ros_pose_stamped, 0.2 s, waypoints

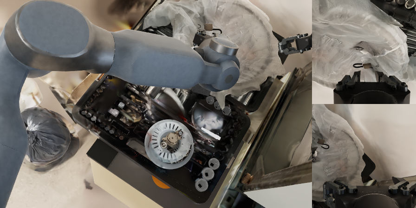R 674 -265 231, 54 -8 -84, 43 -83 36, 103. L 711 -63 82, 75 1 -66, -2 100 -1, 34. Camera 143 51 870, 36 -4 -93, 29 -95 15
right_pose: {position: {x: 0.6738, y: -0.2650, z: 0.2311}, orientation: {x: 0.921, y: 0.266, z: 0.259, w: 0.120}}
right_gripper: {position: 0.1032}
left_pose: {position: {x: 0.7113, y: -0.0634, z: 0.0817}, orientation: {x: -0.013, y: 0.912, z: -0.001, w: 0.410}}
left_gripper: {position: 0.0343}

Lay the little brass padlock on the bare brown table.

right_pose: {position: {x: 0.6736, y: -0.2649, z: 0.2309}, orientation: {x: 0.921, y: 0.267, z: 0.258, w: 0.121}}
left_pose: {position: {x: 0.7153, y: -0.0632, z: 0.0769}, orientation: {x: -0.025, y: 0.910, z: -0.006, w: 0.413}}
left_gripper: {position: 0.0340}
